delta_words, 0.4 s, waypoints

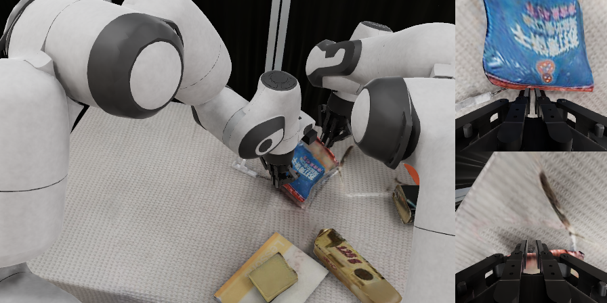R 271 767 774, -17 98 -9, 45 -1 -89, 13. L 125 776 641, 9 99 8, 64 1 -77, 6. Camera 819, 0 72 69, 100 0 0

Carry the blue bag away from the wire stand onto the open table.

R left 17 up 20 near 8 tipnear 1 tipleft 4 close 1 L right 4 up 31 away 1 tipaway 2 tipright 3 open 1
